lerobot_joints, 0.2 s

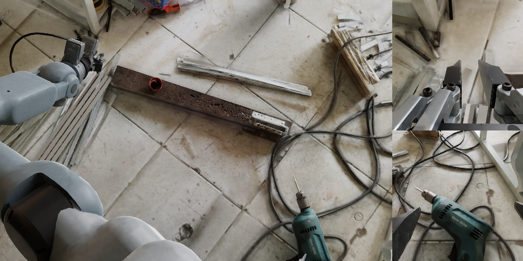R joints -113 71 28 122 13 -14 2, 301 -205 229, 80 14 -58, 16 -99 -3, 101. L joints 87 -28 -10 -70 -82 1 -10, 317 652 69, 53 29 -79, 43 -90 -4, 20. Camera 110 35 1441, 17 17 -97, 70 -71 0
{"right_j1.pos": -113.5, "right_j2.pos": 71.2, "right_j3.pos": 27.6, "right_j4.pos": 122.2, "right_j5.pos": 12.8, "right_j6.pos": -13.5, "right_j7.pos": 2.0, "right_grip.pos": 100, "left_j1.pos": 87.1, "left_j2.pos": -27.9, "left_j3.pos": -10.4, "left_j4.pos": -70.1, "left_j5.pos": -82.3, "left_j6.pos": 1.1, "left_j7.pos": -10.1, "left_grip.pos": 19}

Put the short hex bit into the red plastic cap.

{"right_j1.pos": -113.5, "right_j2.pos": 71.2, "right_j3.pos": 27.6, "right_j4.pos": 122.2, "right_j5.pos": 12.8, "right_j6.pos": -13.5, "right_j7.pos": 2.0, "right_grip.pos": 100, "left_j1.pos": 86.8, "left_j2.pos": -29.8, "left_j3.pos": -9.7, "left_j4.pos": -62.9, "left_j5.pos": -76.6, "left_j6.pos": -3.9, "left_j7.pos": -3.8, "left_grip.pos": 19}
